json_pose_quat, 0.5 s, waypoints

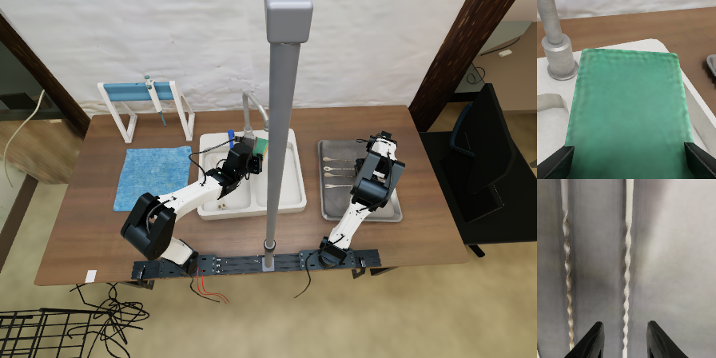R 304 -429 55, 0 1 -100, -100 2 0, 29. L 360 -3 192, 77 -38 -51, -35 -92 16, 57. Camera -183 -19 999, 48 -3 -88, -5 -100 1
{"right": {"position": [0.304, -0.429, 0.055], "rotation": [0.001, -0.699, 0.715, 0.005], "gripper": 0.029}, "left": {"position": [0.360, -0.003, 0.192], "rotation": [0.159, 0.861, -0.117, 0.469], "gripper": 0.057}}

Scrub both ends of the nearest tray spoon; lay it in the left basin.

{"right": {"position": [0.305, -0.430, 0.053], "rotation": [-0.001, -0.697, 0.717, 0.006]}, "left": {"position": [0.363, 0.000, 0.192], "rotation": [0.151, 0.860, -0.105, 0.476], "gripper": 0.016}}
